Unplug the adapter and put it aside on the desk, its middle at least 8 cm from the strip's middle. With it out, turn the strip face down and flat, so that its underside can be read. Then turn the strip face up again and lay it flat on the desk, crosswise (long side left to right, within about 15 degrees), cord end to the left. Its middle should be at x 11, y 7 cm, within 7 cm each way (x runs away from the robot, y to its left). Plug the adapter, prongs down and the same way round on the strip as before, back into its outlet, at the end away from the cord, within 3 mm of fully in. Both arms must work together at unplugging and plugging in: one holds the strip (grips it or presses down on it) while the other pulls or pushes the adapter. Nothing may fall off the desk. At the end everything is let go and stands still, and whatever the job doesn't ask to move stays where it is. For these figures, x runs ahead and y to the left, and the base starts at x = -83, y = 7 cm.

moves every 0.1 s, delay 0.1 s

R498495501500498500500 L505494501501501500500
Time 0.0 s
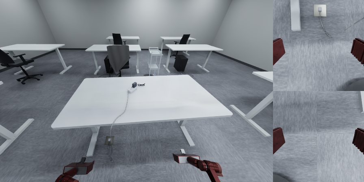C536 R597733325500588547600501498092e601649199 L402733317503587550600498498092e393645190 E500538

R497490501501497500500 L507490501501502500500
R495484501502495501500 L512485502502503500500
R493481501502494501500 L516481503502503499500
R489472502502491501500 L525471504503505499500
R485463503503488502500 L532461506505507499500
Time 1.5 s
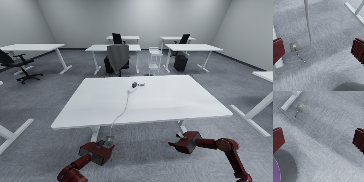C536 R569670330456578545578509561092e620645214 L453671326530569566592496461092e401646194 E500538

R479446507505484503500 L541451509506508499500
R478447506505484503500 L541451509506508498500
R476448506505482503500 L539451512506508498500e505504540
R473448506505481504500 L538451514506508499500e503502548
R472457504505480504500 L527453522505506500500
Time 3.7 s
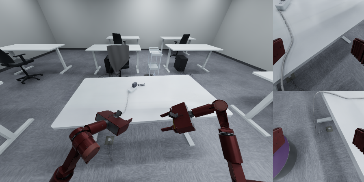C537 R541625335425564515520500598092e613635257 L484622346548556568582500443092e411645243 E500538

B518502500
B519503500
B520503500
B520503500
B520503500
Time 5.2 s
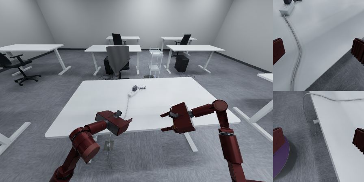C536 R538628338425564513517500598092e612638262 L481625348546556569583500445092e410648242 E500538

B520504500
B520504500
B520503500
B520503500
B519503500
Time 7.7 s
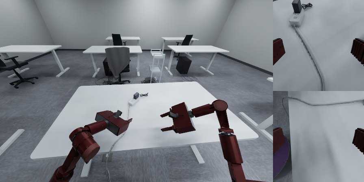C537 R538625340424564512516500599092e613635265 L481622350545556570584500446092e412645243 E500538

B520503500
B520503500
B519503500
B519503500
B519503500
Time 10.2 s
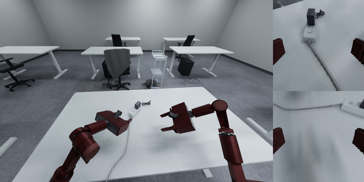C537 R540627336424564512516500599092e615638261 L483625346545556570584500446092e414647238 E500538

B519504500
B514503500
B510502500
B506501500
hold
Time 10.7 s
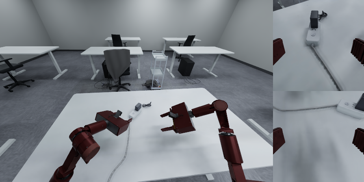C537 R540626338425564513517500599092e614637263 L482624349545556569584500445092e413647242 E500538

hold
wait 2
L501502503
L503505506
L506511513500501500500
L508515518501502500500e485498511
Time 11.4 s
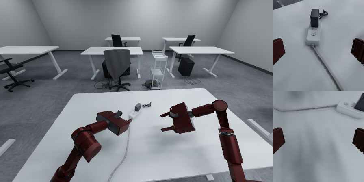C537 R540626338425564513517500599092e614637262 L483627350545557569584500445092e412646242 E500538

L510521525501503499500e483497513
L512527531501503499500
L514528533501503500500
L514527533502503499500
L511522527
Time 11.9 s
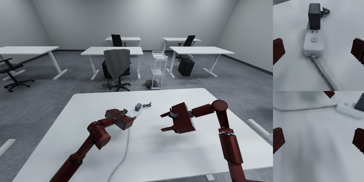C537 R540626338425564513517500599092e614637262 L491641367550554568580500440092e408644249 E500538

L508520521500502500500e494494514
L506512514e491495513
L503506509
L502503504
hold
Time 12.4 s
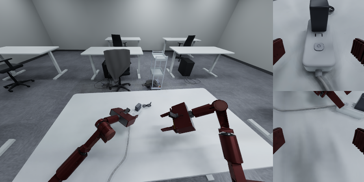C537 R540626338425564513517500599092e614637262 L493647374551554567579500439092e407643253 E500538

hold
hold
L502502503
L503505505
L507509508501500500493
L510513511501500500493
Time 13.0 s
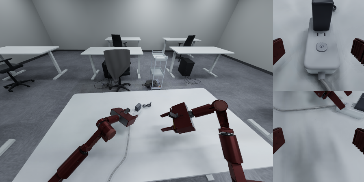C537 R540626338425564513517500599092e614637262 L494649376551554567579500439091e407642255 E500538

L511516512500500500492
L511514513500500500494e501494512
L508509509500500500495e497494511
L504506506
L502504503
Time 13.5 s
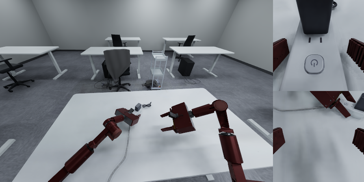C537 R540626338425564513517500599092e614637262 L500655381552553567579500439080e409640258 E500538

hold
hold
hold
L500500500500500500460
L500500500500500500460
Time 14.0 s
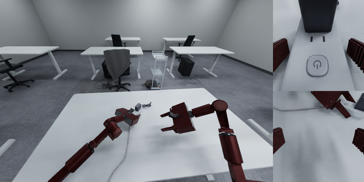C537 R540626338425564513517500599092e614637262 L500656382551553567579500439069e409640259 E500538

L500500500500501500460
L500500500500501500460
L500500500500500500460
L500500500500500500460
R498500500
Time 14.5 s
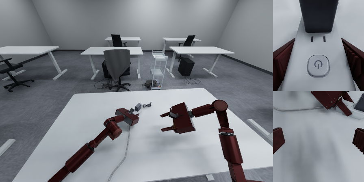C537 R540626338425564513517500599092e614637263 L500656382552553567579500439051e409640259 E500538

R497501501
R492502502500498499500 L500495500
R488502502499497498500 L500489500
R484502503499497498500e481498510 L501490488500508500490
R480503505500496498500e477498510 L503493476500517500490e463494510
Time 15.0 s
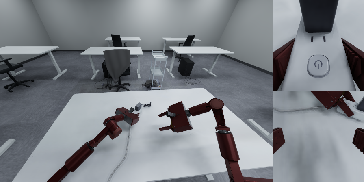C537 R536627339425566511515500599092e611636265 L501653380554553565577500436050e407639260 E500538

R474503506500495498500 L502497466499524499490e451489513
R471503506500494498500 L500500459500528500490
R470505506500494497500 L500501456499530500490
R469505506500494497500e470492515 L500501455499531500490
R472505505500495498500e469494510 L502499459499528499490
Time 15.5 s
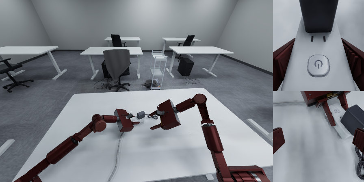C537 R522630343428569503504500600092e601633273 L502652359579554531536501407050e387633267 E500538

R473505503500496499500 L502499462499526499490
R480507502500498499489 L501504473500519500490
R485507501500499499489 L500509483499512500490
R487507500500499500490e481502496 L501510492499506500490
R489506500500500500493e479503494 L500509499
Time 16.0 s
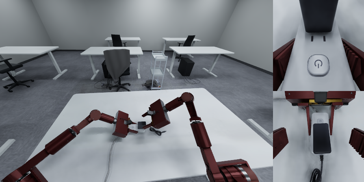C537 R511633344430571500499500600081e591631275 L502655344584554501501501400051e383628272 E500538

R492505500499500500495 L500505499
R495503500
R497501500
Re495502497
Re495502497
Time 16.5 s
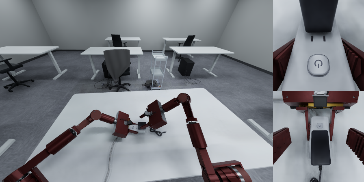C537 R508635344430571499499500600075e585632274 L502656344585553500500500400051e384629272 E500538

hold
hold
hold
R500506500500500500494
R500511500500500500494
R500520500500499500485
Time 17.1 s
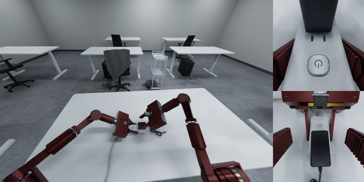C537 R507636344430571499499500600070e584632273 L502656344585553500500500400051e384629272 E500538

R499527501500498500486e493507489
R499522501500499500490e491505490
R499515500500500500493
R500508500
R500502500
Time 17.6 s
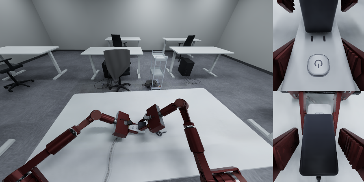C537 R507646345430571498497500600052e583635270 L502656344585553500500500400051e384629272 E500538

hold
hold
R500500500500500500460
R500500500500500500460
R500500500500500500470
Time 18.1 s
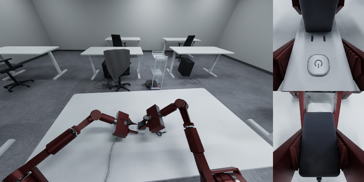C537 R507646345430571498497500600030e583635269 L502656344585553500500500400051e384629272 E500538

R500500500500500500471
R500500500500500500471
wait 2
R500497500
R500494500
R500490500
R500487500
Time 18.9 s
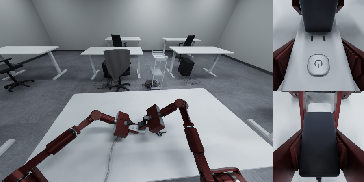C537 R508646345430572498497500600030e582634270 L503656344585553500500501400051e384629272 E500538

R499488500e489496502
R499491500e487497501
R499495500
hold
hold
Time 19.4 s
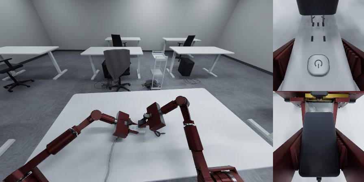C537 R507641345430571498497500600030e579633271 L503656344585553500500501400051e384629272 E500538

hold
R501496499
R502491500
R515493500
R528496500
R536501499503497491490e512497506
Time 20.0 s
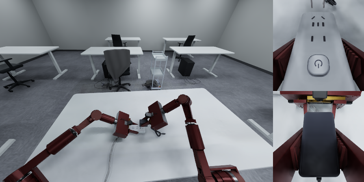C537 R511638345430571498497500600030e581632272 L503656344585553500500501400051e384629272 E500538

R541505497506494482490e513493512
R537506496508493477490
R532507496509492474490
R531507496509492473490
R531506496510492473490
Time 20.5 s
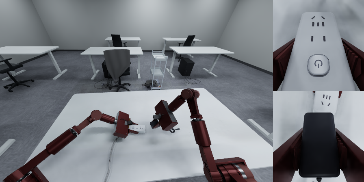C537 R533641342466594503481490598030e588629277 L503656344585553500500501400051e384629272 E500538

R531507496510492473490
R530507496509492473490
R531507496509492473490
R530506496509492474490
R530506496509491473490
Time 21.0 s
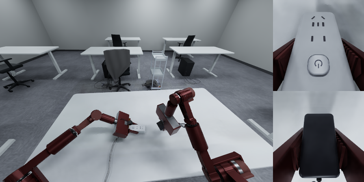C537 R548644341510598517461488591030e588629278 L503656344585553500500501400051e384629272 E500538

R531506496510492473490
R530505496510492474490e512511489
R529506496509492475490e511513485
R523508496507495480490
R518511496505495483490
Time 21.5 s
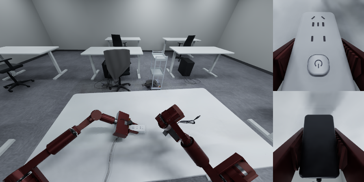C537 R565648338551577538443497582030e594634272 L503656344585553500500501400051e384629272 E500538

R510514498503497491490e502514480
R503515500501499497490e491516476
R501514499
R500510499
R500505499e493507488
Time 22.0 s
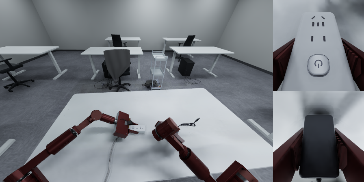C537 R567654338557571542440500580030e595639266 L503656344585553500500501400051e384629272 E500538

Re493506490
R500501499500500501531
R500501500500500501531
R500501500500500500519
hold
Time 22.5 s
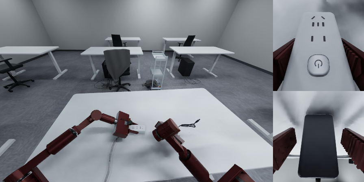C537 R567655337557571542440500580060e594640263 L503656344585553500500501400051e384629272 E500538

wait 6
L500495500
L500490500
L500479501
L500467501499499499490
L499458502489495495490
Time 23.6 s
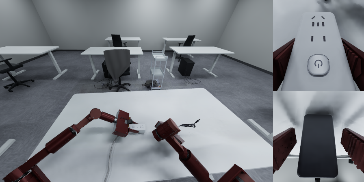C537 R567655338556571542440500580060e594640263 L503650344585553500500500400051e384627273 E500538

L498454503479491492490
L498459505474488490490
L498465505472487489490
L498469504471489490490
L498471504470490490490e508505497
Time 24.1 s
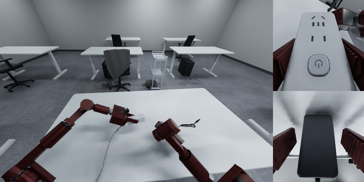C537 R567655338556571542440500580060e594640263 L501628346592538497516456412050e383626275 E500538

L497472505469491489490e509506497
L498472504469492489490
L498472504468494490490
L497473504468496490490
L497474505468497490490
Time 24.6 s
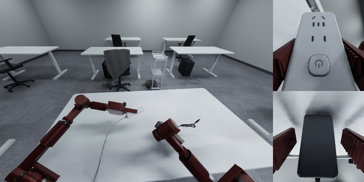C537 R567655338556571542440500580060e594640263 L500613348598517495513411457050e386628275 E500538

L498473505468497489490
L498473505468499489490e511505498
L497474505468500490490e512504499
L498475504468502491490
L498475504468504490490
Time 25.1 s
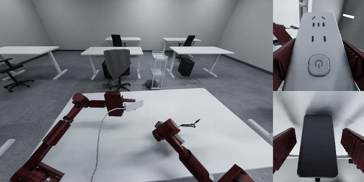C537 R567655338556571542440500580060e594640263 L498597351599492494494403524051e390628275 E500538

L497475505468505490490
L497475505469507490490
L497476505469508490490
L497475504469509490490
L497475504470510490490
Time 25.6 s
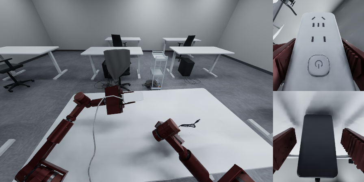C537 R567655338556571542440500580060e594640263 L497585353595471493485433573051e394628276 E500538

L497476505469511490490e514503499
L498478505471510490490e514505496
L498479504473509491490
L498483503478508493490
L498487502483506494490
